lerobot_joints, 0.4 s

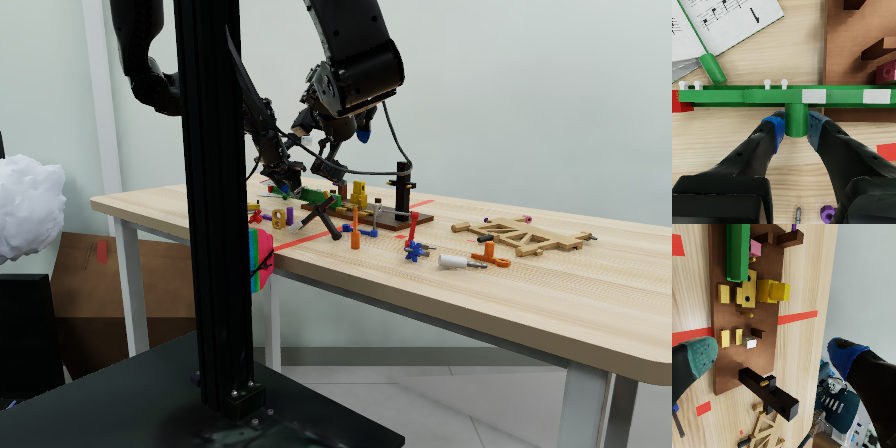R joints 16 16 -53 91 -36 25 -41, 330 7 121, 70 27 -66, 68 3 74, 95. L joints -15 -23 25 67 -29 7 43, 349 187 32, 50 -3 -87, -10 -99 -2, 18. Camera -400 -547 230, 75 61 -25, 63 -77 0
{"right_j1.pos": 15.5, "right_j2.pos": 15.7, "right_j3.pos": -53.2, "right_j4.pos": 91.0, "right_j5.pos": -35.6, "right_j6.pos": 24.8, "right_j7.pos": -40.7, "right_grip.pos": 100, "left_j1.pos": -14.9, "left_j2.pos": -23.3, "left_j3.pos": 25.0, "left_j4.pos": 67.1, "left_j5.pos": -29.2, "left_j6.pos": 6.7, "left_j7.pos": 43.2, "left_grip.pos": 19}

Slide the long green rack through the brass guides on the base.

{"right_j1.pos": 15.5, "right_j2.pos": 15.7, "right_j3.pos": -53.2, "right_j4.pos": 91.0, "right_j5.pos": -35.6, "right_j6.pos": 24.8, "right_j7.pos": -40.7, "right_grip.pos": 100, "left_j1.pos": -14.4, "left_j2.pos": -22.7, "left_j3.pos": 25.4, "left_j4.pos": 67.4, "left_j5.pos": -29.1, "left_j6.pos": 7.2, "left_j7.pos": 43.5, "left_grip.pos": 0}
